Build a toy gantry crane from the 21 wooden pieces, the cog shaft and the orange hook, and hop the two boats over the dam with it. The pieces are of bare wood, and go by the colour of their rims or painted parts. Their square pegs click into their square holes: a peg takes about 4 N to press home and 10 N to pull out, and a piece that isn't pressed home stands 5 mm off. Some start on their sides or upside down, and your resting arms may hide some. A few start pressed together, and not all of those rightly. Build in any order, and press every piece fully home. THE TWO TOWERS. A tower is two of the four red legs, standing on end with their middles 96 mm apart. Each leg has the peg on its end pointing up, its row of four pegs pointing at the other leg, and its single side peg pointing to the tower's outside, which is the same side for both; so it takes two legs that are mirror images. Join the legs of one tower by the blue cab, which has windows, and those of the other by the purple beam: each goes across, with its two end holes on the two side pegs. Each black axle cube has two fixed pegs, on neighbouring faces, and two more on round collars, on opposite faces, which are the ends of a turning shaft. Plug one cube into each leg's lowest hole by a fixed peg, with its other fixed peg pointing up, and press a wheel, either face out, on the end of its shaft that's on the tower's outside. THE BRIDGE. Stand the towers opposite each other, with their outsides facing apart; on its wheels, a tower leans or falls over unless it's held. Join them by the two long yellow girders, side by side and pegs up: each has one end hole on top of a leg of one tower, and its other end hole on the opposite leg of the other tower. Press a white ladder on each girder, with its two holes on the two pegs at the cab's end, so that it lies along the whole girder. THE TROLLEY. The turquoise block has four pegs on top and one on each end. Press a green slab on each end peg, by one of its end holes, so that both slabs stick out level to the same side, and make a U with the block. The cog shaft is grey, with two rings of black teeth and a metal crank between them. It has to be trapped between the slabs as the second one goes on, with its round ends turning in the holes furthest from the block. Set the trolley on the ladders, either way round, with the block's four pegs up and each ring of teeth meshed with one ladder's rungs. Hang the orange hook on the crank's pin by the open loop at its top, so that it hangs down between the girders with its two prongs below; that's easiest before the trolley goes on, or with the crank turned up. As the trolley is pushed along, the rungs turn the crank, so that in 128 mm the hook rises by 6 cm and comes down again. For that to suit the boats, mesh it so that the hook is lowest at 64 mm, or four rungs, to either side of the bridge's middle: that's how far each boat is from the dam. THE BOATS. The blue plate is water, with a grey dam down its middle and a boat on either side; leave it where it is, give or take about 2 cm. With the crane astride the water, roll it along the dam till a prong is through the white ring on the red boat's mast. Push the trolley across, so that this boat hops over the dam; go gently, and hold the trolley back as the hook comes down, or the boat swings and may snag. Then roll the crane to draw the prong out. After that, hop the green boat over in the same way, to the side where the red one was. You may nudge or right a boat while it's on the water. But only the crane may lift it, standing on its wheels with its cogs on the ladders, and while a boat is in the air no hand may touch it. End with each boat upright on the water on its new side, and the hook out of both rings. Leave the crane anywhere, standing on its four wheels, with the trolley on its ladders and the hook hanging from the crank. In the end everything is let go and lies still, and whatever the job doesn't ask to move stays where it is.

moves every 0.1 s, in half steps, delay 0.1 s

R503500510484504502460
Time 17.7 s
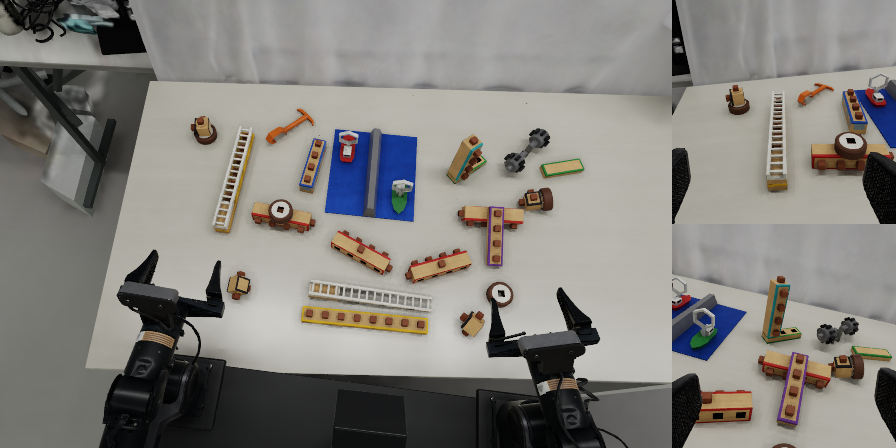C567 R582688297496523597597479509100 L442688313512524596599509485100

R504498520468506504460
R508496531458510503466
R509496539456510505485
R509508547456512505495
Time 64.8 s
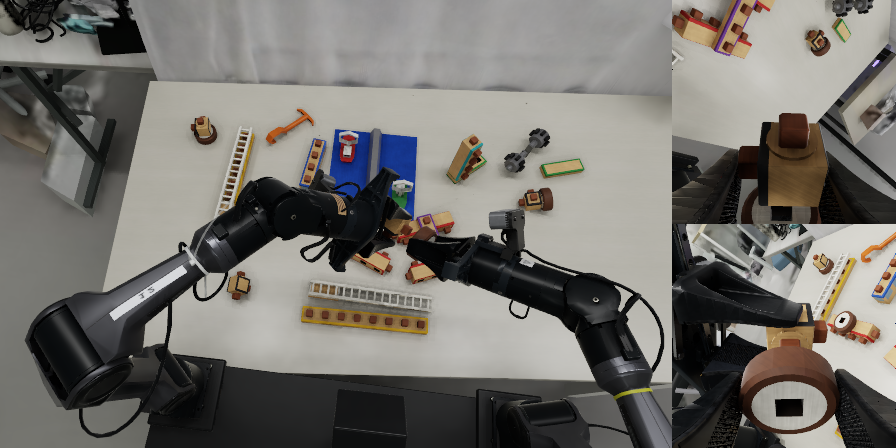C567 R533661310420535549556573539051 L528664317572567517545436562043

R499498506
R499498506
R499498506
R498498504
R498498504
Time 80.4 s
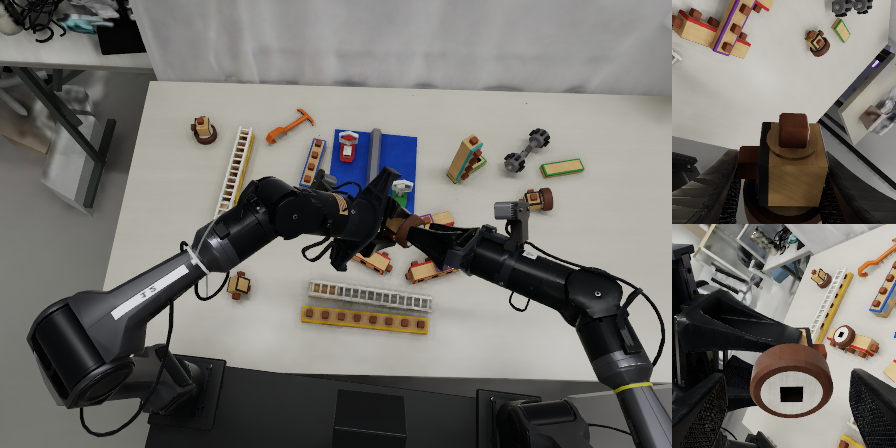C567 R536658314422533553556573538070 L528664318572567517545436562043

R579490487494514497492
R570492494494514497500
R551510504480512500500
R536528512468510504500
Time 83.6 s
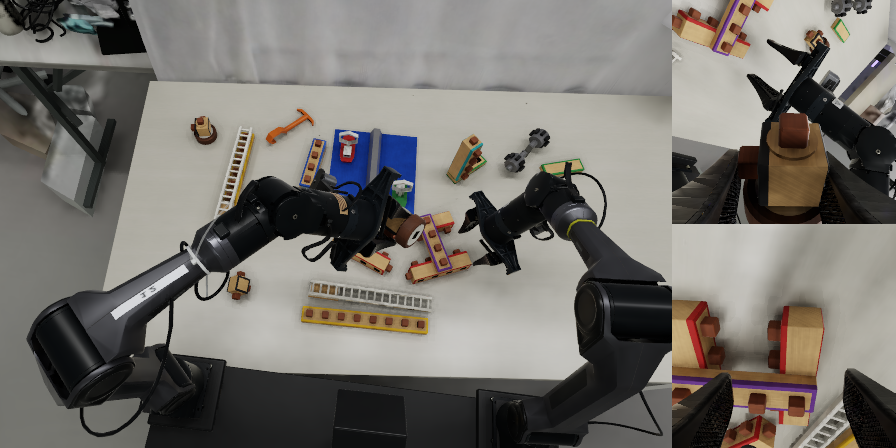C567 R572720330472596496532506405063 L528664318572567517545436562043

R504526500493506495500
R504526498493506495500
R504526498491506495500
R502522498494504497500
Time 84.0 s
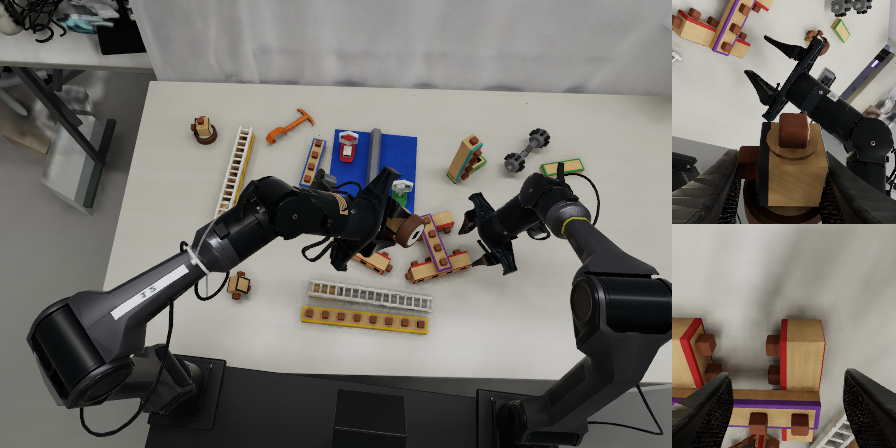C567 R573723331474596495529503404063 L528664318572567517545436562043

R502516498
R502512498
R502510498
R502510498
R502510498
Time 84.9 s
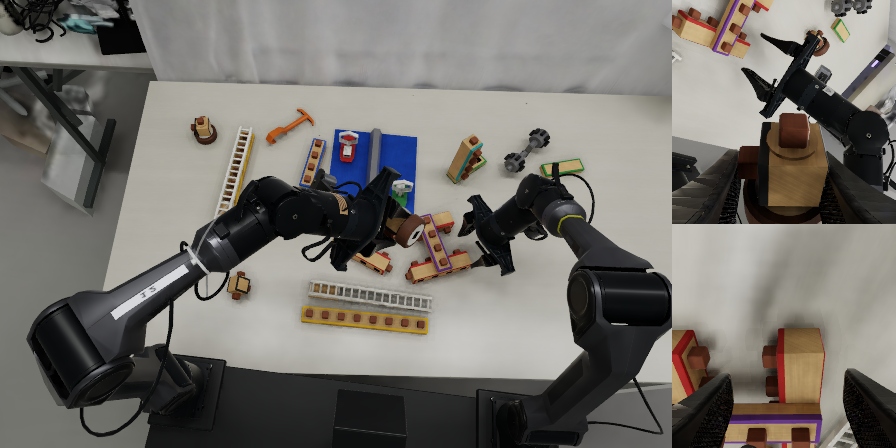C567 R573725331475597494528501404063 L528664318572567517545436562043

hold
R496520496
R491534495
R489542493
R491532491
R491526491
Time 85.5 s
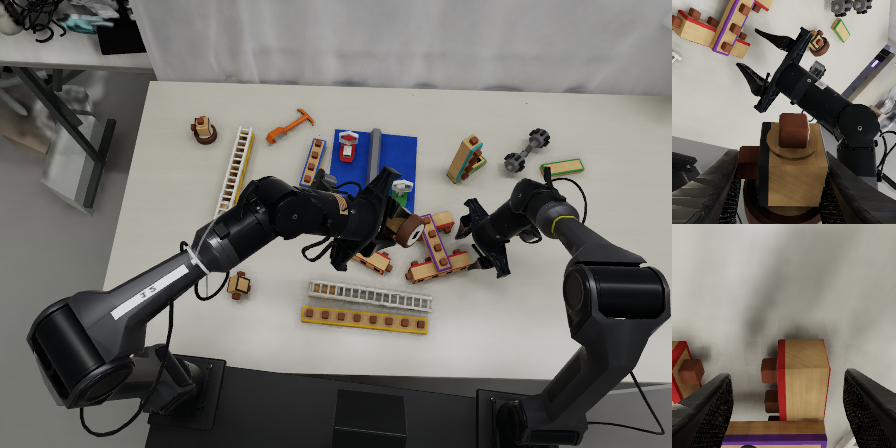C567 R572731331476597494528501404063 L528664318572567517545436562043

R491524491
R491524491
R491522491
R493516493
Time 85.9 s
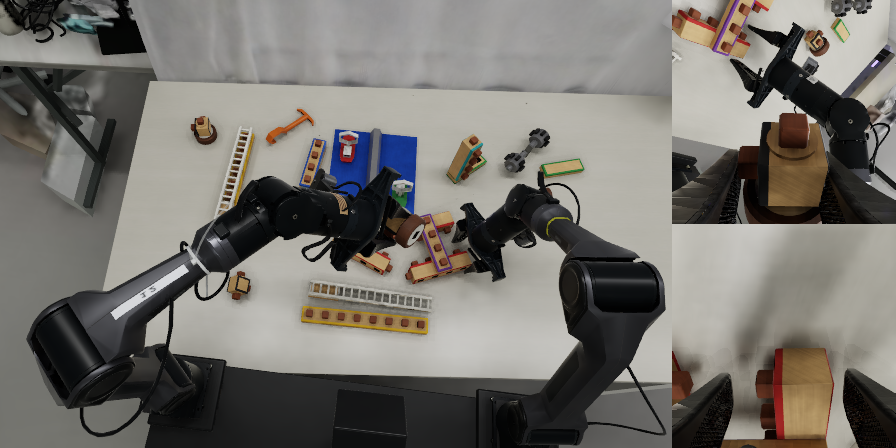C567 R571734330476597494528501404063 L528664318572567517545436562043

R493514493
R493516491
R493514491496498502500
R493512493
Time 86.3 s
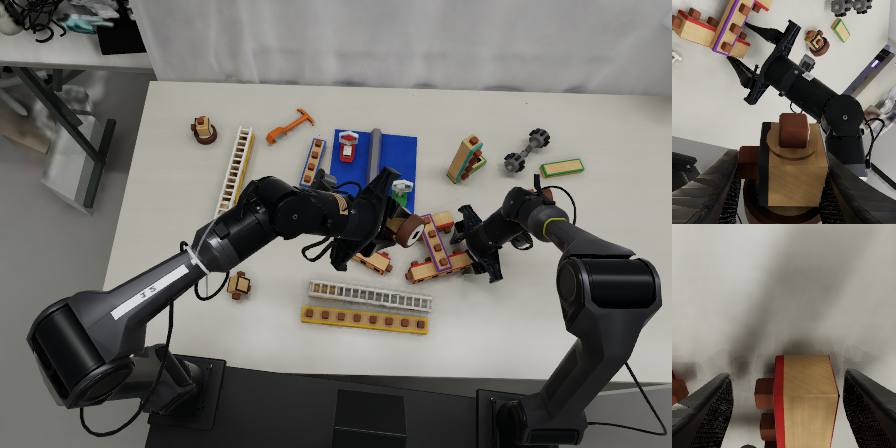C567 R571736330476597494528501404063 L528664318572567517545436562043

R493510493
R495504494
R496502496
R496500496500500502460
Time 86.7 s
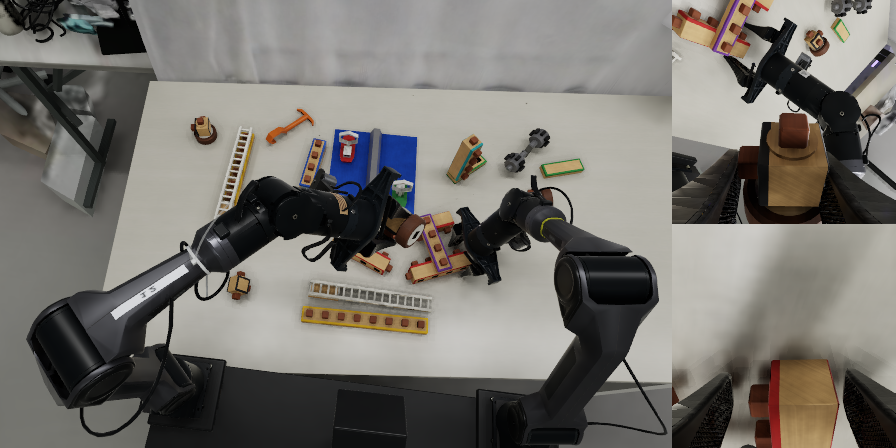C567 R571737329476597493528500404063 L528664318572567517545436562043

R496500496500500502460
R496500496500500502460
R498500496500500500460
R498500496500500500460
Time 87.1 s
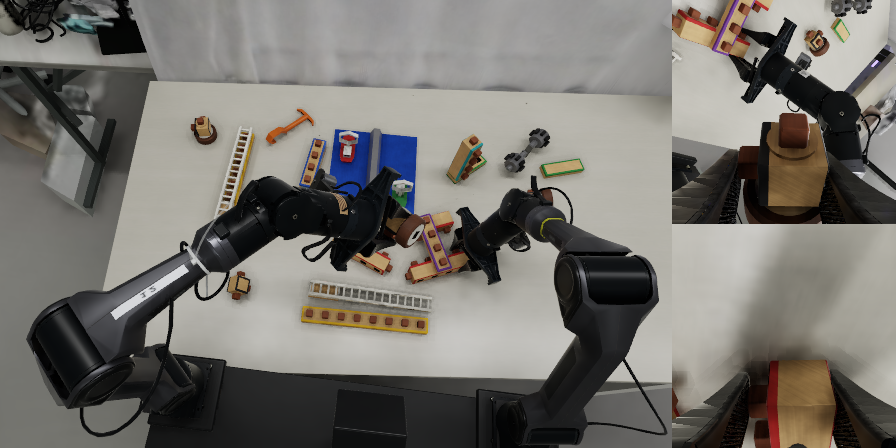C567 R570737329476597493528500404043 L528664318572567517545436562043

R498500496500500500460
R498500496
R498500496
hold
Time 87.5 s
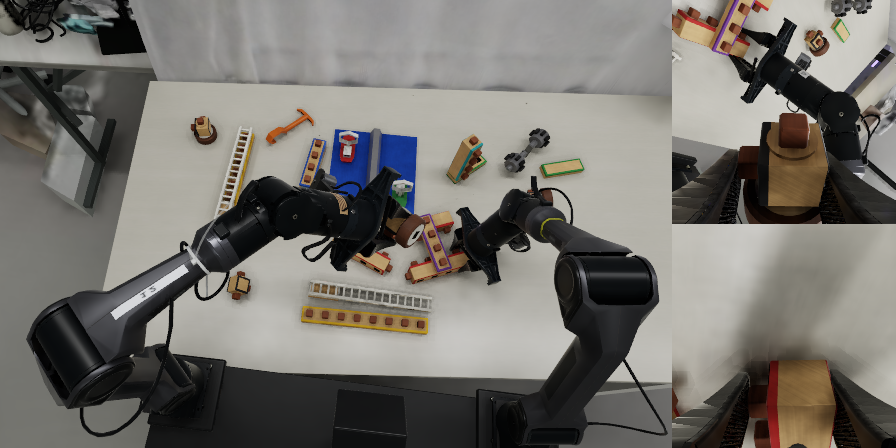C567 R570737329476597493528501404043 L528664318572567517545436562043

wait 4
R498474498502496502490 L491512495485500494490
R496450496504494504490 L485524490472500487490
R487438491513482507490 L480534486460500484490
R481436488521470510490 L482538480456500481490
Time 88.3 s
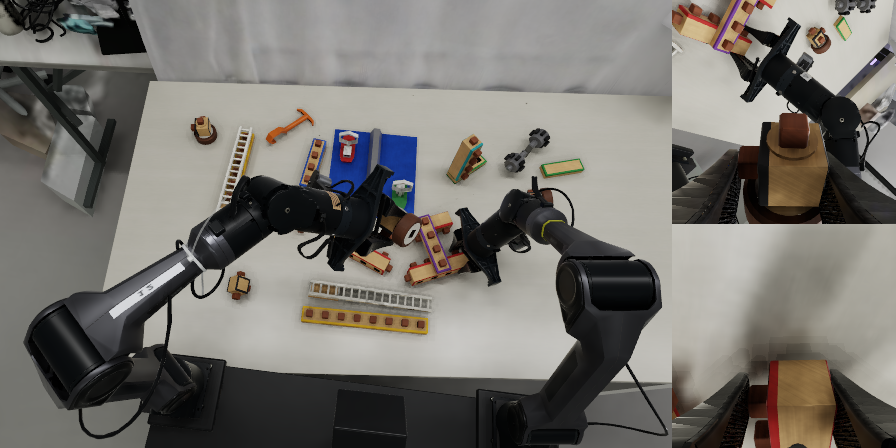C567 R569733328475597494531503405043 L526666318575565511540441570043

R474446487526462513490 L481536478453500479490
R472454485528460515490 L481534478453500479490
R471456489532460514490 L483532476453502479490
R471454493534460514490 L483532476453502479490
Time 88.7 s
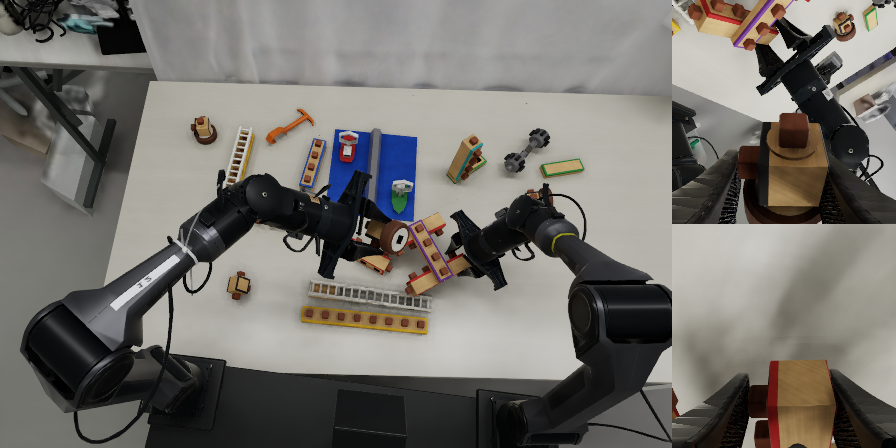C567 R564726323468595500550517415043 L522670316582557499532454583043

R471454495534460514490 L497542476455502479490
R473454497534462514490 L512552479458502481490
R473454495534462514490 L513540486470502487490
R471454493534462514490 L509524491481502492490
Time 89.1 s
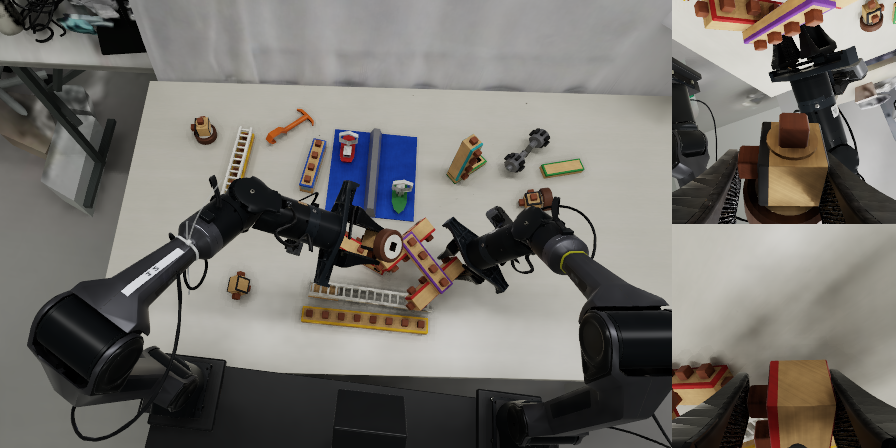C567 R560721321461592506564532430043 L522676313587548490529468590043

R471454493534462514490 L503510494489502495490
R471454491532462514490 L501508494492502497490
R471452491532460514490 L501510494492502499490
R468452488532460514490 L501510492492502499490
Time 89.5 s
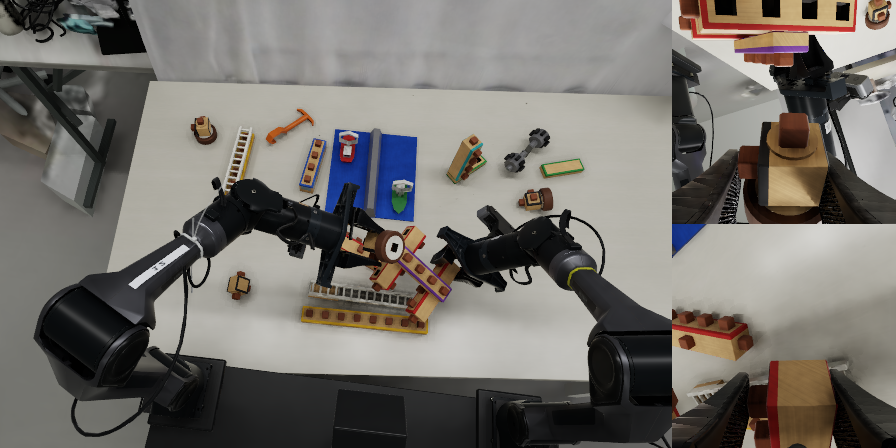C567 R554715318451586512575549456043 L523677313588546488528470591043

R473454489530464515490 L501508494494502499490
R475458491526468513490 L500504496
R479462492521474512490
R488470497513484509490
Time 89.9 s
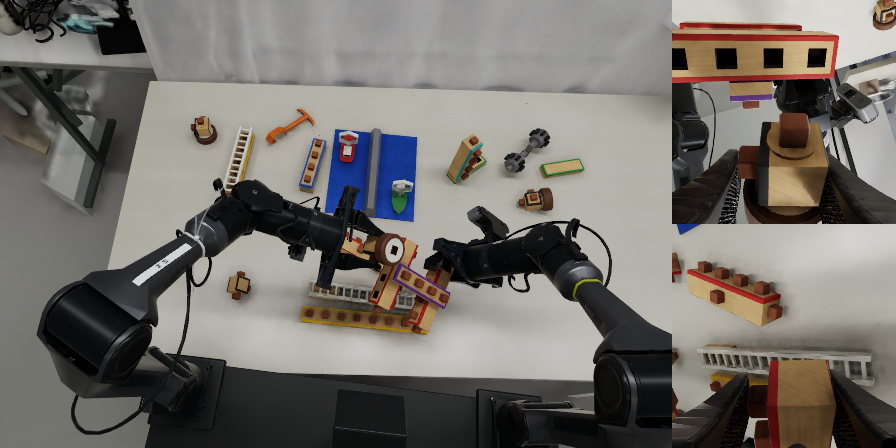C567 R550710315444582513579558478043 L523678312588545486529472592043

R490474499511488509490
R492474499511488509490
R490472499513486509490
R490472499513486509490
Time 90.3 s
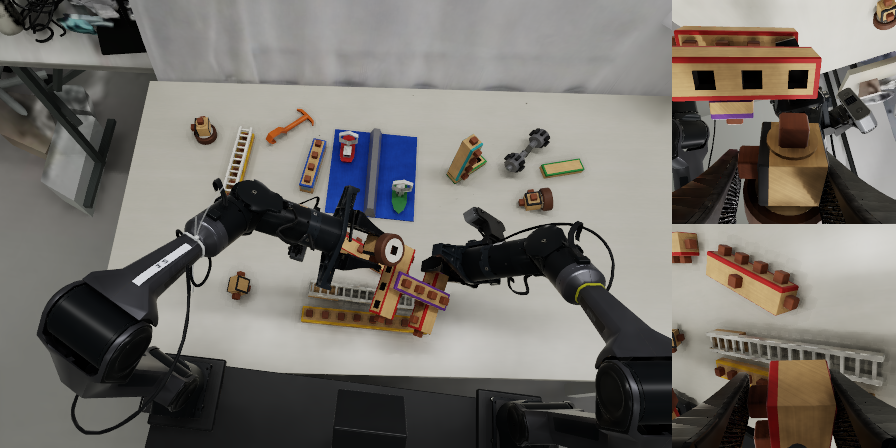C567 R548708314440579513578561487043 L523678312588545486529472592043

R490472497513486509490
R492476499511490509490
R494480501507494507490
R498482504505498506490
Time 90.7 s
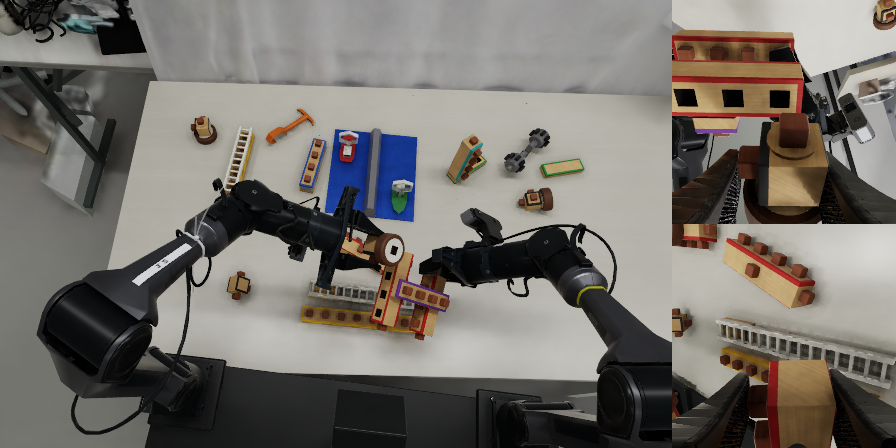C567 R547706313438577513577563496043 L523678312588545486529472592043

R499484506
R501484506
R501484506
R499486506
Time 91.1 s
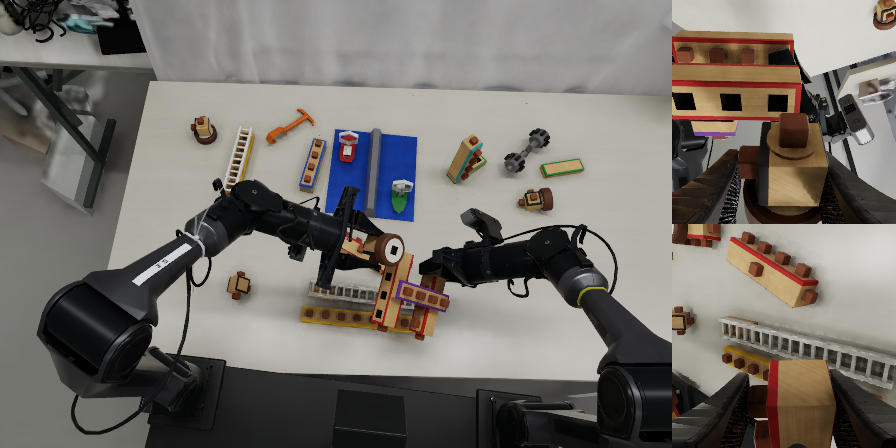C567 R547706313437577513577564496043 L523678312588545486529472592043

R499490506
R501492506
R500494504
hold
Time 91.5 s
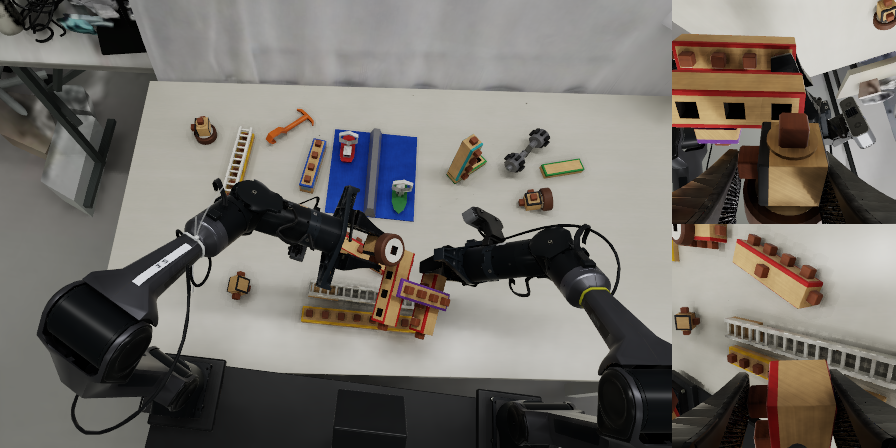C567 R547704314436576513576565496043 L523678312588545486529472592043

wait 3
L502502498
L501504494498498498490
L505508493
L510510497
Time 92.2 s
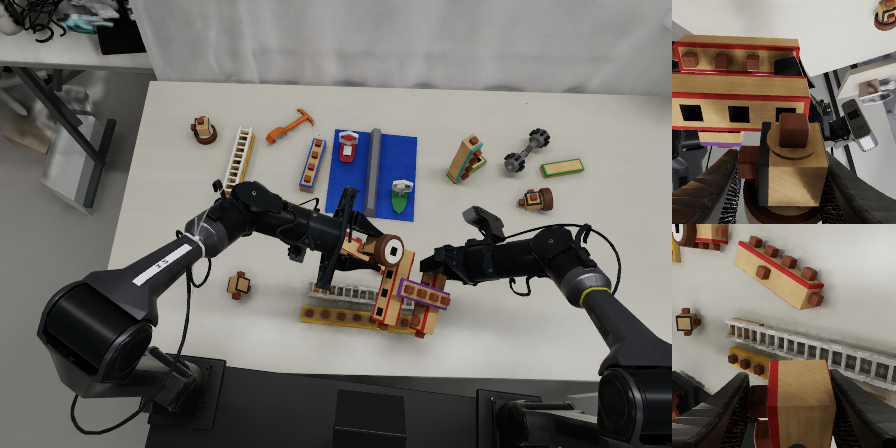C567 R547704314436576514576565497043 L523678312589544486528473592043

L512508501
L514510500
L510508501
L506506501
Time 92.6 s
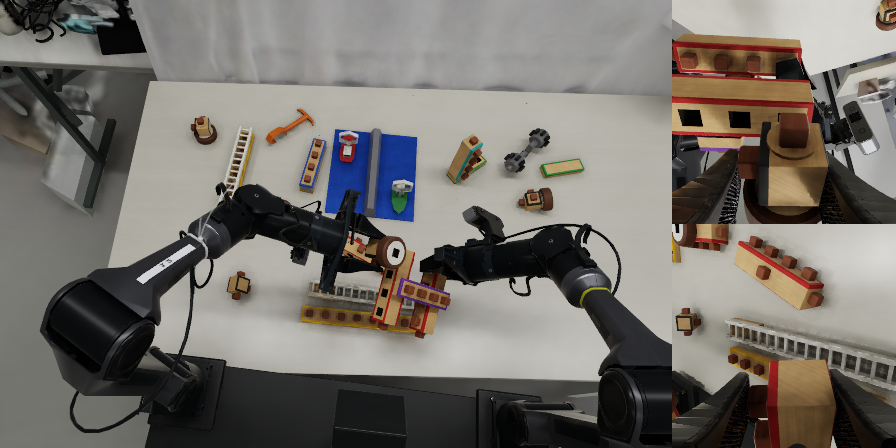C567 R547704314436576514576565497043 L524679312589543486528474592043

L504504502
L504502500
L504502500
L504502500
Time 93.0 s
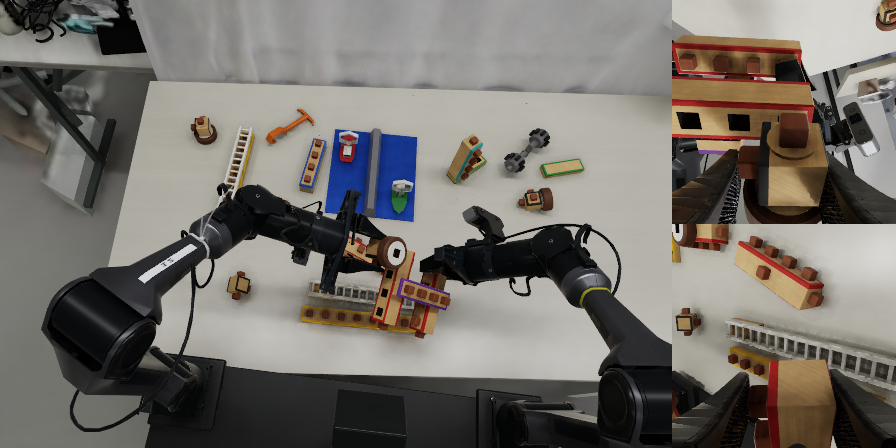C567 R547704314436576514576565497043 L524680312589543486528474592043

hold
hold
hold
hold
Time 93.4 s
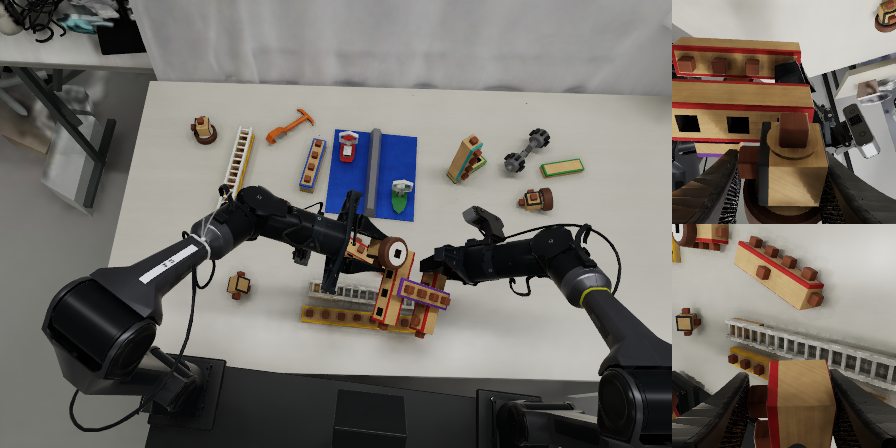C567 R547704314436576514576565497043 L525680312589544487527473592043

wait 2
L502500498
L504502500
L504502500
L506504499
L506504501
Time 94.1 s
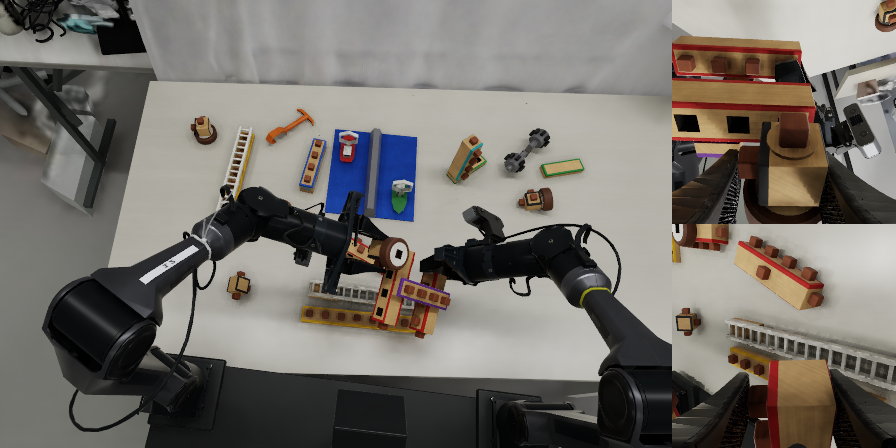C567 R547704314436576514576565497043 L525680311589544487527473592043

L504506502
L504506502
L508508501
L512510501
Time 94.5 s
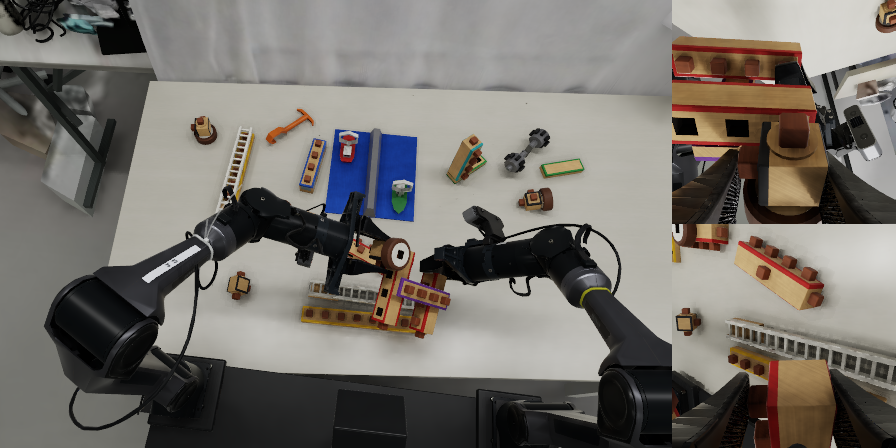C567 R547704314436576514576565497043 L526681311589544487527473593043

R498496500 L510514499
R494494503502498502490 L506514497500502502490
R492490503 L505518493
R491486505 L505520491496504504490
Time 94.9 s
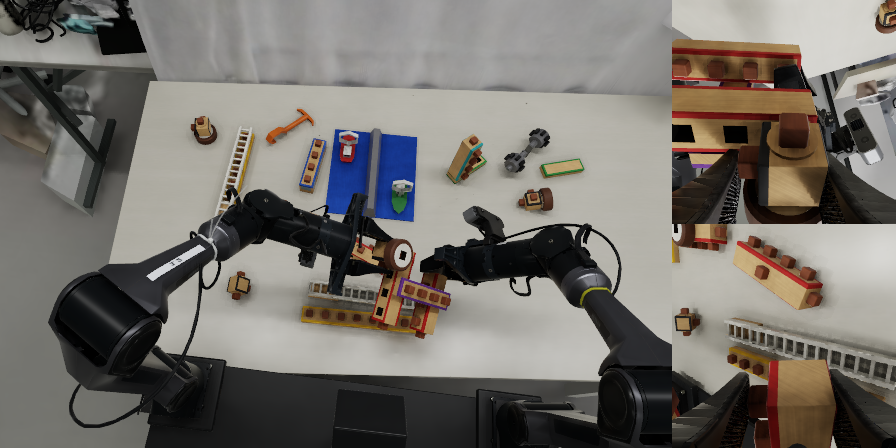C567 R547704314436576514576565496043 L527682311589544487527473593043

R491486505 L503520492496504504490
R490486503 L503518492
R488486503 L501516494
R488486503503500506490 L501514494
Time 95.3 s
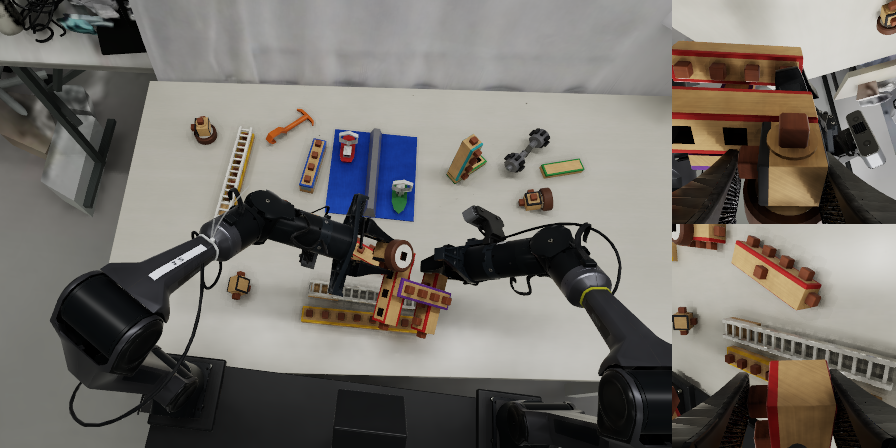C567 R547704314437577513577564497043 L527683311589544487527473593043

R488486503503500506490 L501514494
R490486503503500506490 L501514494
R490488503 L501512494
R490488503 L501512494
R492488503 L501510494
R492490503 L501510494
R494492503 L499510494
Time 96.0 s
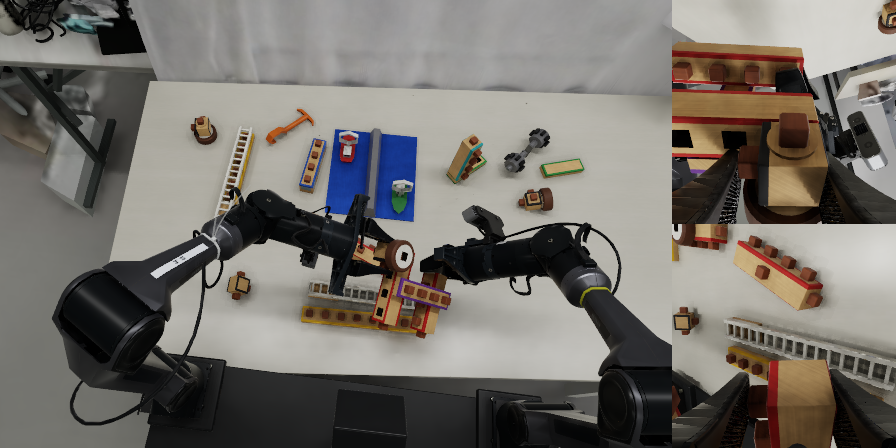C567 R547704314437576514577564498043 L528683311589544486527473592043

R494492503 L499510494
R494492503 L499510494
R494492503 L499510494
R494492503 L499510494
R494492503 L499510494
R494492503 L499510494
R494492503 L499510494
R494492503 L499510494
R494492503 L499510494
R498496500500500502490 L500506498500500502490
R500500500500500500490 L502500500
R502502500 L502498502500498500490
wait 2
L500500502502500500521
L500500502500500500521
